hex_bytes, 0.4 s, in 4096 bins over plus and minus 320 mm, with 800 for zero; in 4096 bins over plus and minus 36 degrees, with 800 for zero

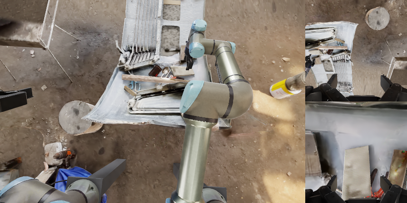R 230 1036 480, -3 96 -26, 4 -26 -96, 87. L -342 383 109, 5 88 46, -100 1 9, 88. Camera 1715, 0 98 21, 100 0 0

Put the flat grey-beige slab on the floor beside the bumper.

7F17F89B9800800800018800800800800800800000
